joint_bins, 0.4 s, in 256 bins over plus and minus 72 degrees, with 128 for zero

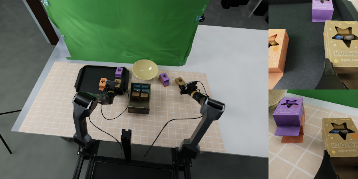R joints -25 126 -64 -69 -50 35, 501 -343 52, 81 43 -40, 46 -89 0, 45. L joints -20 109 -42 -25 -29 14, 427 183 54, 82 -8 -57, -10 -99 -1, 44. Camera -170 11 982, 54 3 -84, 8 -100 2

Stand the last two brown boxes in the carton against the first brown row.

128 128 128 128 128 127 106 128 128 128 128 128 128 103
